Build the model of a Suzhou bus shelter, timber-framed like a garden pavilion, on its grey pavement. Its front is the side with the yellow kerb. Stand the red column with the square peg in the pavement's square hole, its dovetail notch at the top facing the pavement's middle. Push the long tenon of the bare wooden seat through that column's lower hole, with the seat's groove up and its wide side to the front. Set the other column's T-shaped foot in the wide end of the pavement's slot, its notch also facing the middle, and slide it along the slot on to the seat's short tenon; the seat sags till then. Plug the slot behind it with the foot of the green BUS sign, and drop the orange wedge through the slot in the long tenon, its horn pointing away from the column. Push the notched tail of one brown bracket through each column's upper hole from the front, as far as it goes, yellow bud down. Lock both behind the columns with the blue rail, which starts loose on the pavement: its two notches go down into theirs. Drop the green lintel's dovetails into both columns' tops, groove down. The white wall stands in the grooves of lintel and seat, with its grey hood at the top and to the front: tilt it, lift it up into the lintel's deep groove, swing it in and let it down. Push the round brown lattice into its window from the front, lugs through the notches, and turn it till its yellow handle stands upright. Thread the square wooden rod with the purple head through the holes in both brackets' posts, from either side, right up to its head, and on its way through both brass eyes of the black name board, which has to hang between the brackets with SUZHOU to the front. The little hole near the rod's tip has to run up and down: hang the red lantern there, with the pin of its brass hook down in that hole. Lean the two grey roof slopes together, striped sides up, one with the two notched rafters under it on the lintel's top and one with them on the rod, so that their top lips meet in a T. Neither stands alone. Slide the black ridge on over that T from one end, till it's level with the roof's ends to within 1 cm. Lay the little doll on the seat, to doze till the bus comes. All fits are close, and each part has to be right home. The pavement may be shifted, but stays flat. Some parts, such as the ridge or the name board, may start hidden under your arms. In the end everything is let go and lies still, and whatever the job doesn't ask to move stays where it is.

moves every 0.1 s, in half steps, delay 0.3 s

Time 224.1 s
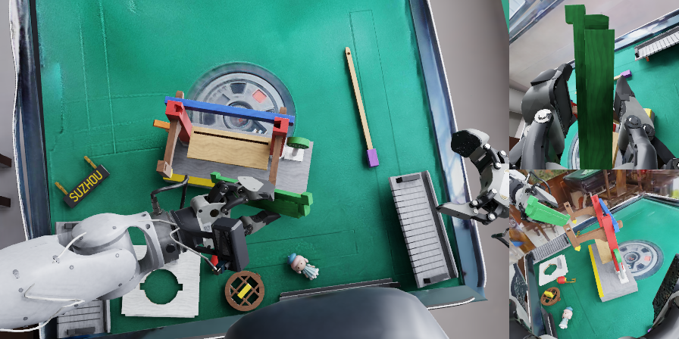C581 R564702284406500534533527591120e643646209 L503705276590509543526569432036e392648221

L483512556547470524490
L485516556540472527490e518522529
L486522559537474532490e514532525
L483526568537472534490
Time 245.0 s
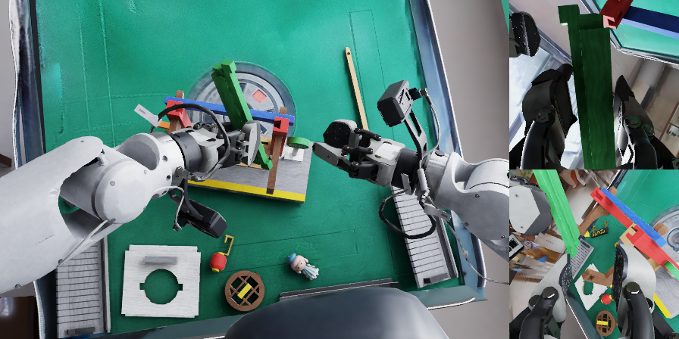C581 R516701294411528535545568558038e635695220 L495701294556576534420538547035e402630225

L501544496506526550490
L500542498505524545490
L500532498504520535490e558486530
L498522500503516529490e545492522
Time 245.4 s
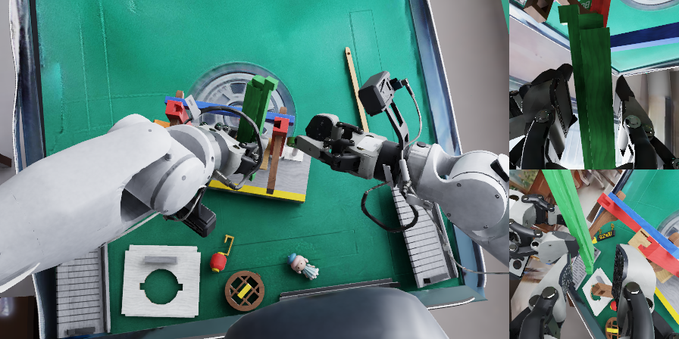C581 R514700295411528535544569558038e631699224 L496710292531591528424506564035e415621233

L500514500501510520490
L502508500501508516490
L500502502502506511490
hold
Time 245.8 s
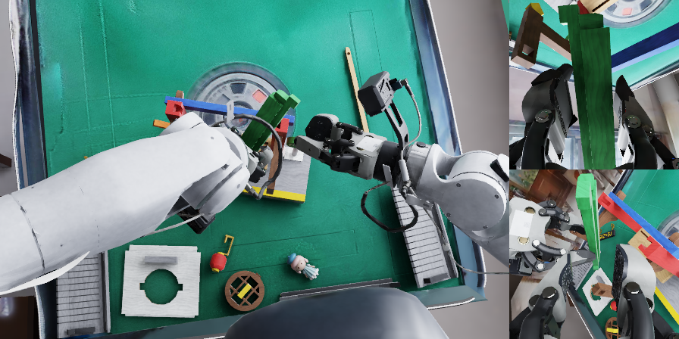C581 R514700295411528535544569558038e631699224 L495714292517595526431492572035e424619237

L497498504
hold
hold
hold
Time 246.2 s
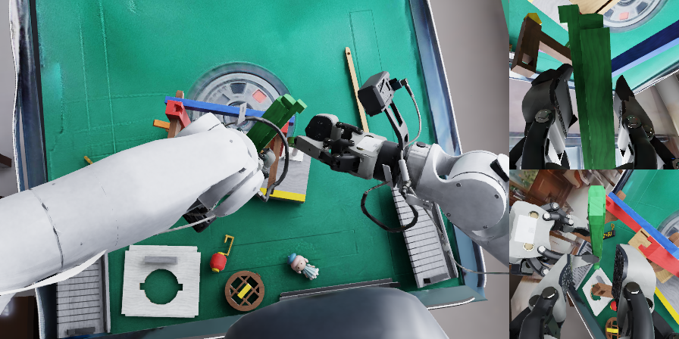C581 R513700295411528535544569558038e630701225 L495715292513595527433489573035e427618238

R483508507500502502500
R467514515
R470510511
R474506510
R476506510
R479506507
R487502504
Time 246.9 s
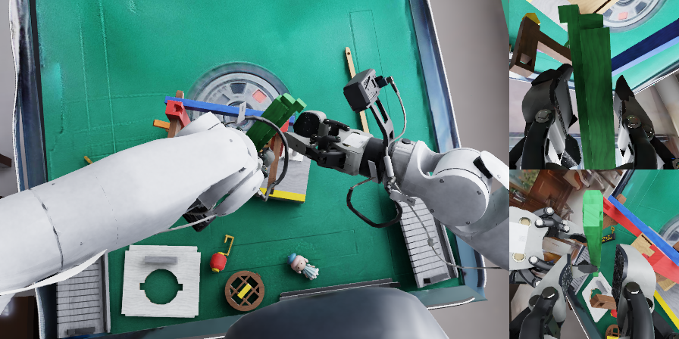C581 R508702298411527536544569557038e627704227 L495715292513595527433489573035e427618238

R489504504
R489504506
R487504506
R487504506
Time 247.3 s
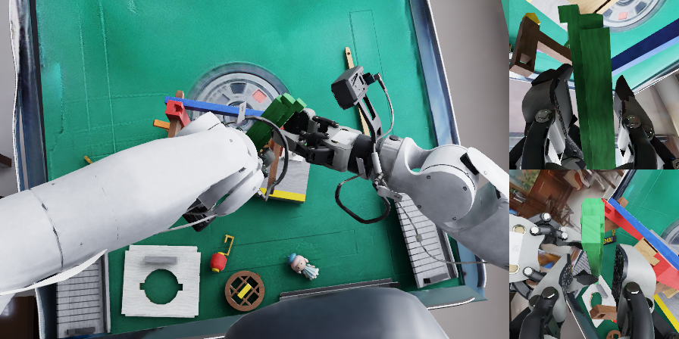C581 R505703299411527536544569557038e623706230 L495715292513595527433489573035e427618238

R487504506
R491502503498500500463
R498500502498500500463
R500500502500502500476
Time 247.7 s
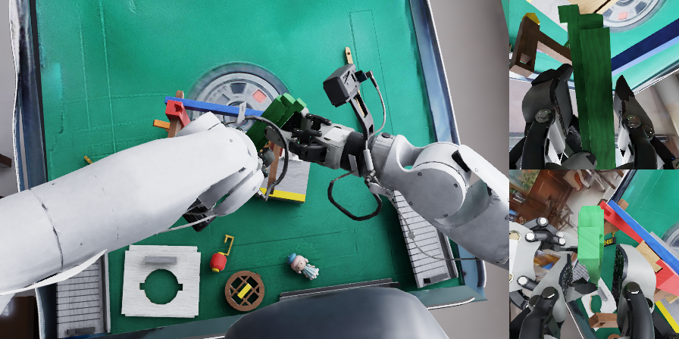C581 R503704300411527535544569557038e622708231 L495715292513595527433489573035e427618238

R500500500500502500485
R500500500500500500485
R500500500500500500485
hold
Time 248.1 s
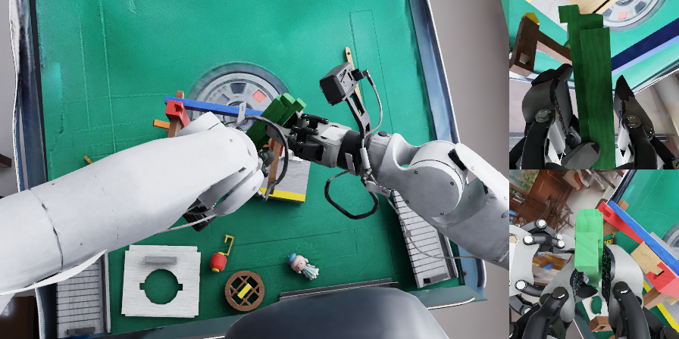C581 R502704300411528536544569557017e621708232 L495715292513595527433488573035e427618238

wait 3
L502500498500500500519
L502500498500500500519
L500500498500500500516
hold
hold
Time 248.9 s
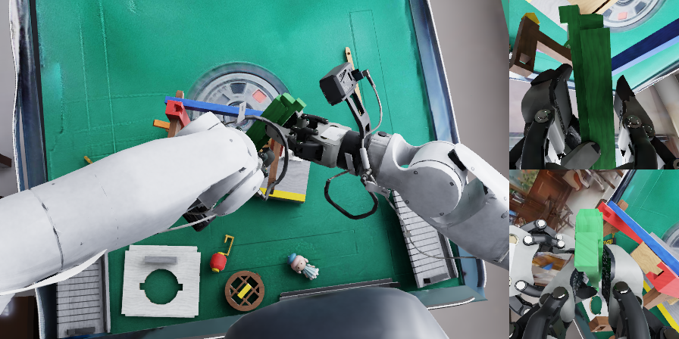C581 R502704300411528536544569557017e621708232 L495715292513595527433489573049e427618238

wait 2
L497478495
L494456489
L494438485
L495436483
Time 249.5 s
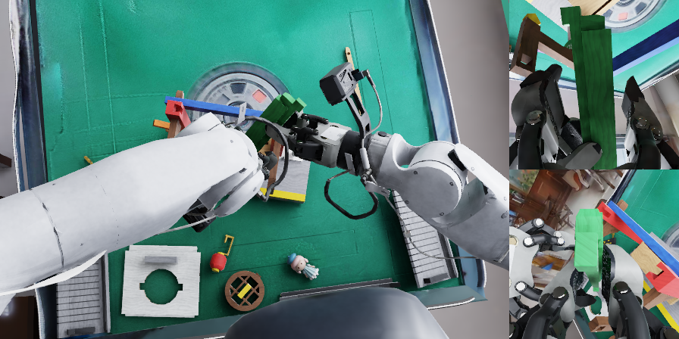C581 R502704300411528536544569557017e621708232 L495712291513596527433489573052e426616236

L497460491
L500486500
hold
hold
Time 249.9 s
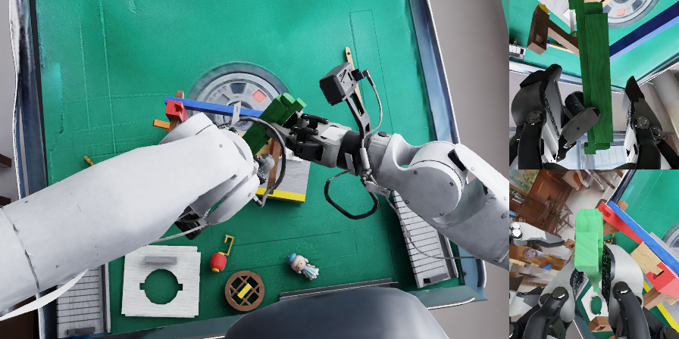C581 R502704300411528536544569557017e621708232 L494703289513595527433488573052e424613232

L497494495492490499500
L495488493486482498500
R520486501494504501490 L494480497484474497500
R540474502489508502490 L492480497482470497500
R560458506478518500490 L485476493476462496500
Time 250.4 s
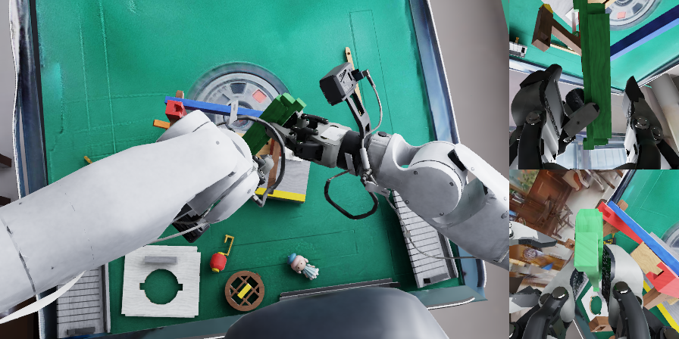C581 R502704300411528536544569557016e622707231 L493702288512597523428493569052e424612232

R569452501465526500490 L477476490470454495500
R558444495459530503490 L467478491469450491540
R544450491453536504490 L457484489465446488540
R522456489461530504490 L447490487464444484540
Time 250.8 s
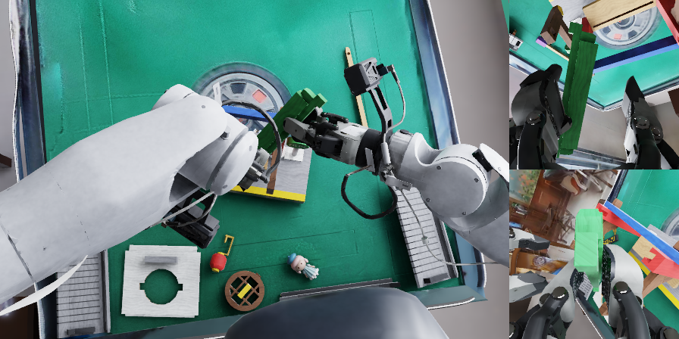C581 R514697300416535542550581532016e624705231 L489696285511599506410507542058e422613231

R508460489471522505490 L443494487466444482538
R503474492477518502490 L437498486466444482526
R511490496478520496490e544400525 L434502485467446480512
R509492497478520496490e526420525 L430506484467446476500
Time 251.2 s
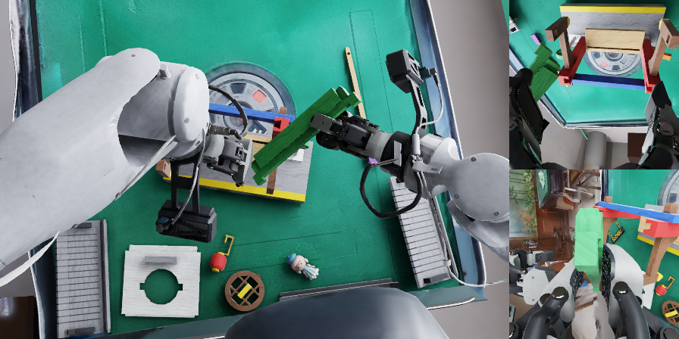C581 R518690298422544545549587500016e625701233 L480694282521597489403522505108e416616229

R504490499480518499490 L426508484468446474500
R499488496480516501490 L423512485468446472500
R493488493476516500490e491466533 L421514485468446471500e446532447
R491488494471520501490e485458540 L421518485469446469500e449532441
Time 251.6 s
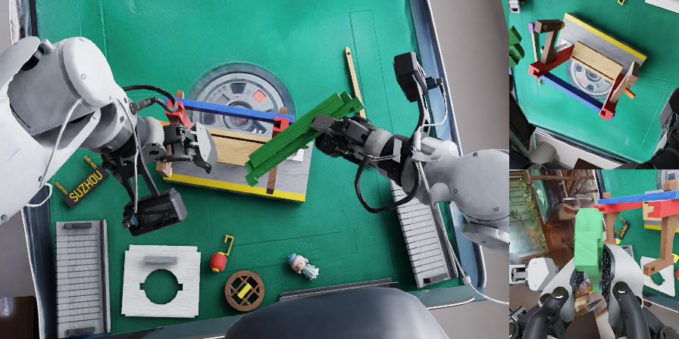C581 R519689296430554547548584475016e629687240 L465694278546586479416534457120e403624221

R488488498471524503490 L419516487472446471500
R481492495463528502490 L419516487473446469500
R473496492455532503490 L423516487475446466500
R464500494453534504490 L425520488476446464500
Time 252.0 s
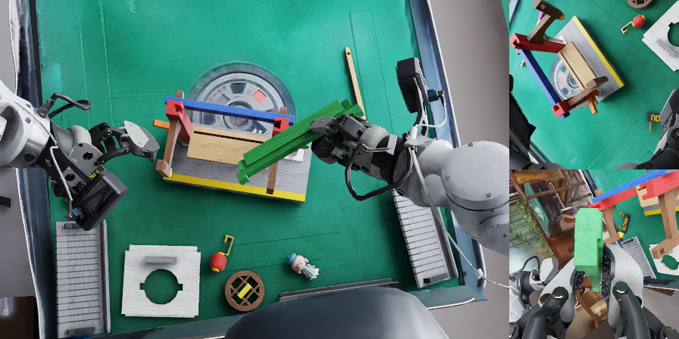C581 R517688294435562545541578452016e626681246 L451697275568571483443537426120e393631211

R460508496451536504490e449452554 L425524486476448464500e473548431
R454520499447536503490e447456550 L429522488478448464500e479548430
R454526507447538501490 L433520491479448464500
R446542518447538503490 L438518492480446462500
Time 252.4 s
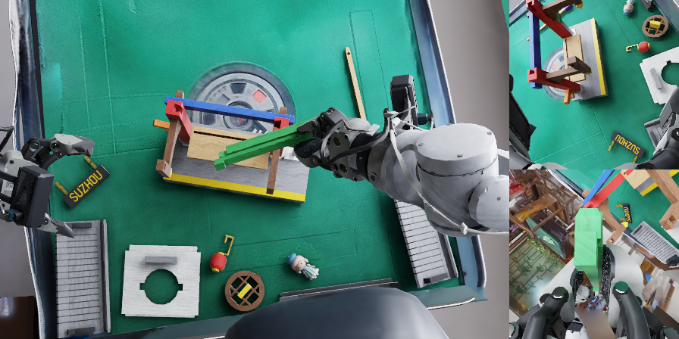C581 R510691292445576533519550416016e616675258 L435700272589546505490530405120e384645194

R441556525447536503490 L442518495480450460500
R463540516467520501490 L470508495491470478500
R470546523477516502490 L474508496491468482500
R463564541473520504490e460524512 L465504492486454473500e516402515
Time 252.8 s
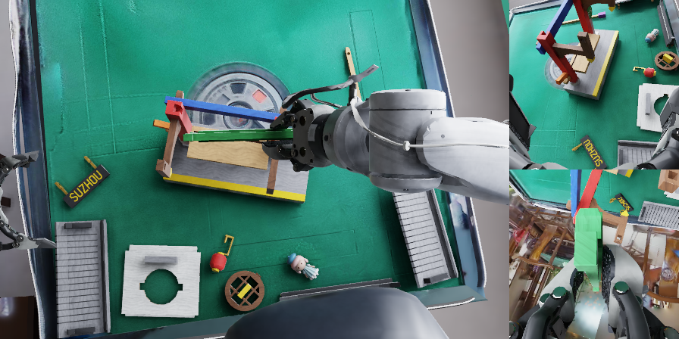C581 R501699295449585517495517402016e605674265 L424703271592524531529514405120e382649184

R470576546478516500490 L460516487481448467500e514424512
R477566543488508500490 L470524483480458472500
R488548535 L489512490487472478500
R494538527 L495508493490478484500
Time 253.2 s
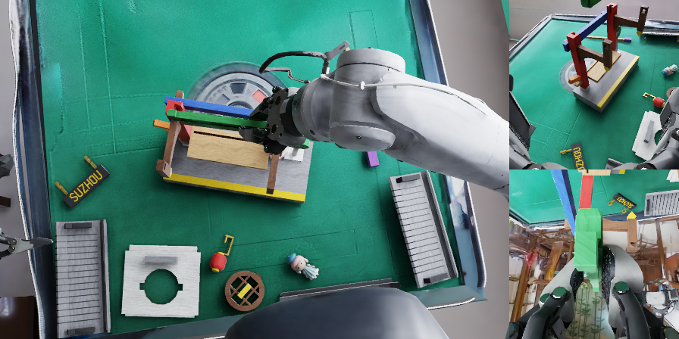C581 R495709301450586510484503401016e598677267 L418703271583511554554501416120e383642184

R497520516e488518500 L496502497494480487500
R499508506e492516499 L499502496494482487500
L501502496495490493500
L500502498
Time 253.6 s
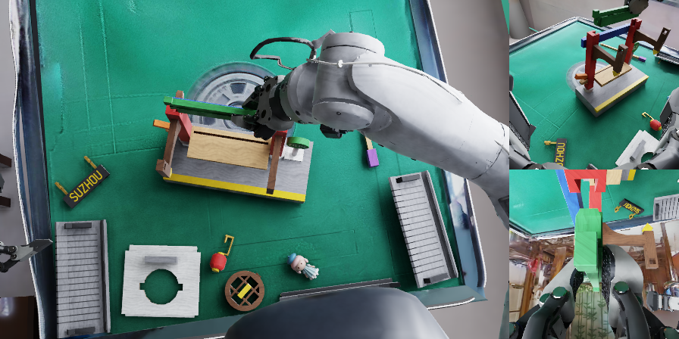C581 R493717306450586509484501401016e595680268 L416704270572503570569486429120e385637185

hold
hold
hold
hold
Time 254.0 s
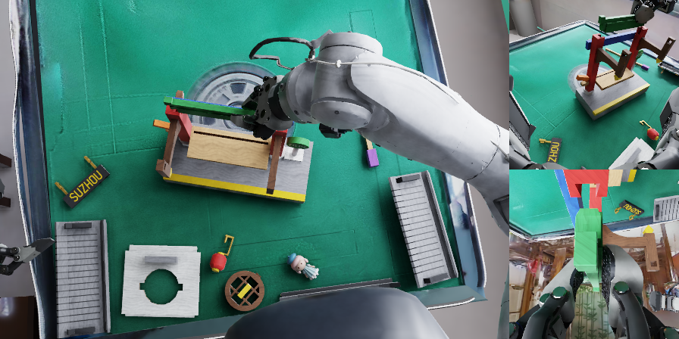C581 R493717306450586509484501401016e594682268 L417704270570503572571484432120e385636185

hold
R500506500
R502510500
R502514498
R502516498
R502516498
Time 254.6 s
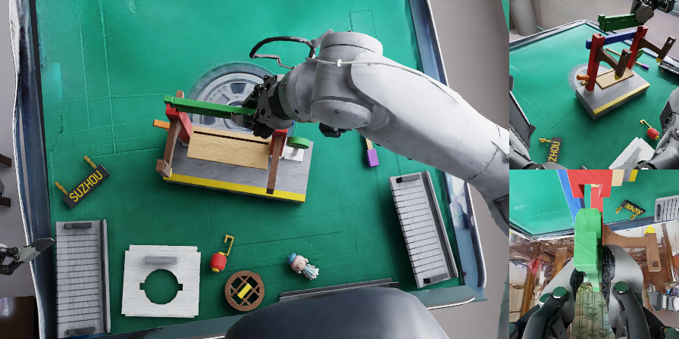C581 R493717307449586509483501401016e594682268 L416704270570503572571484432120e385636185

R502512498
R502510498
R502512498
R502514498
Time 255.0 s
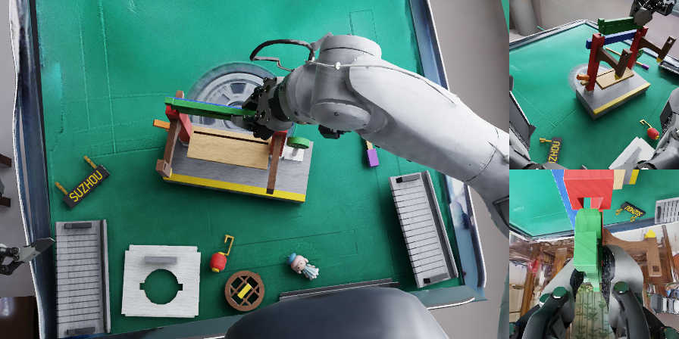C581 R493719307449586509483501401016e594683267 L416704270570503572571484432120e385636185

R504516499
R505514497
R505512497
R505512497
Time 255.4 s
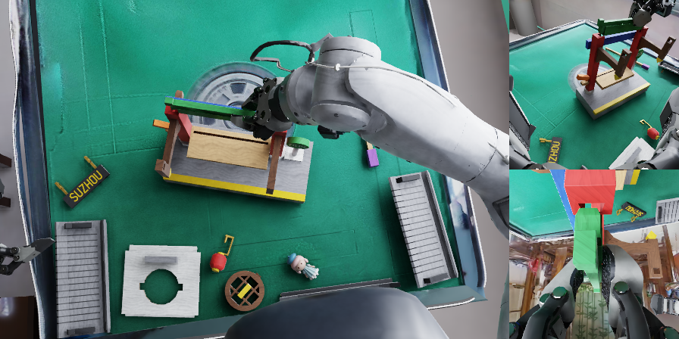C581 R493720307449585510483501401016e594683267 L416704270570503572571484432120e385636185

R505512497
R505512497
R505512497
R505512497
R505512497
R505512497
R505512497
R505512497
R505512497
R505512497
R505508497499502496490
R505502497
R505498497
R502492498499502496490
R502494498
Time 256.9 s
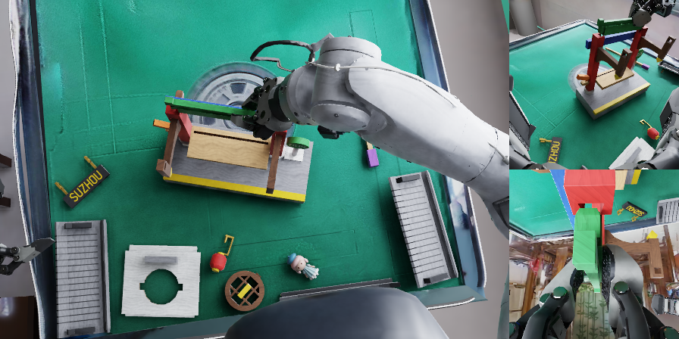C581 R493720307449586510483501402016e594683267 L416704270570503572571484432120e385636185

R498496500
hold
hold
hold
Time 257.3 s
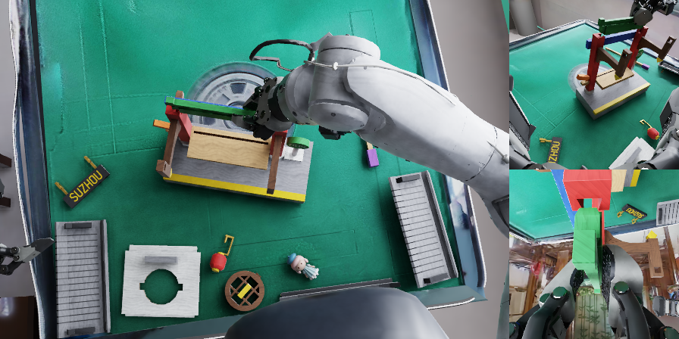C581 R493719307451587510482501402016e594682268 L416704270570503572571484432120e385636185

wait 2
R502502498500500498490
R502506498
R500508498
R500508498
R502508498
R500506498
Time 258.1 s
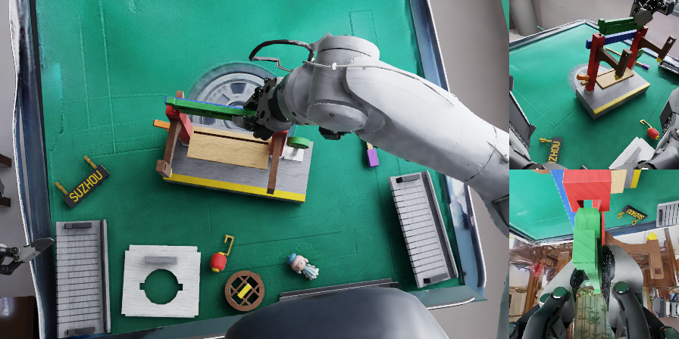C581 R494720307452587510482501402016e594682268 L416704270570503572571484432120e385636185

R500504500
R498504500
R496504501
R498504500
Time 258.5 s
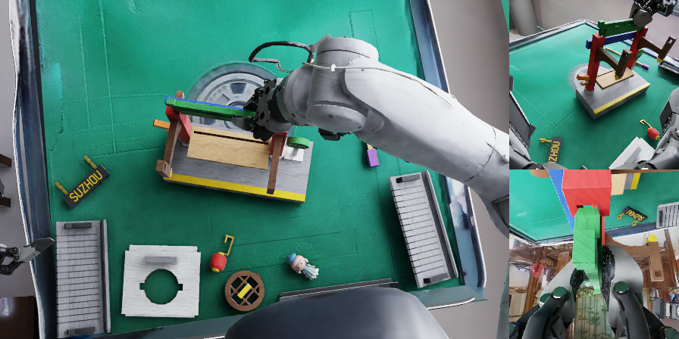C581 R493720307452587510482501402016e594683268 L416704270570503572571484432120e385636185

R502504498
R502506498
R502508498
R500508498
R500504498
R502502498
